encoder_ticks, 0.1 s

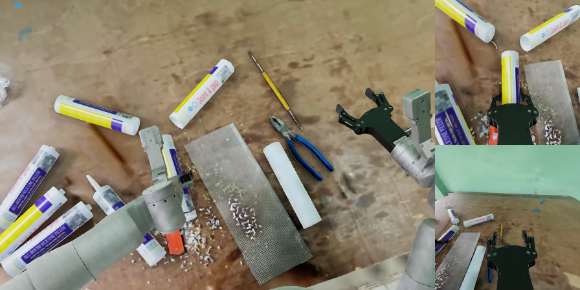R joints -5 12 33 -125 2 48 49, 463 -322 217, 92 28 -27, 29 -96 -1, 71. L joints -60 39 84 -108 -125 9 71, 447 94 25, 48 -8 -87, 10 -99 14, 46. Camera 125 61 1048, 35 -8 -93, -23 -97 0
1988,2179,2422,623,2070,2596,2606,71,1364,2488,2998,815,624,2145,2855,46

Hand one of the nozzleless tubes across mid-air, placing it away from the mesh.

2004,2182,2407,624,2068,2622,2602,71,1355,2493,2992,805,612,2151,2867,35
